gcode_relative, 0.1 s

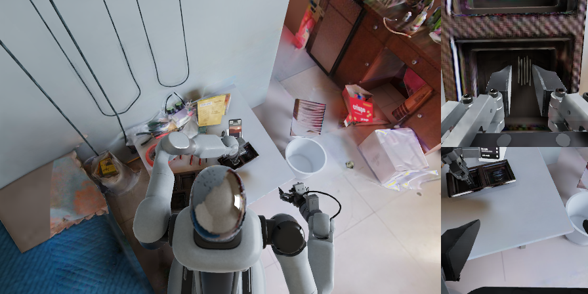R 293 -333 251, 77 23 -59, 28 -96 -1, 98. L 517 -87 17, 13 -17 -98, -82 -57 -1, 23. Camera -170 -4 1485, 47 0 -88, 3 -100 1

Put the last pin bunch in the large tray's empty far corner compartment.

T2 G91 G1 X0.5 Y0.3 Z0.2 A0.0 B0.0 C0.0 S15.4
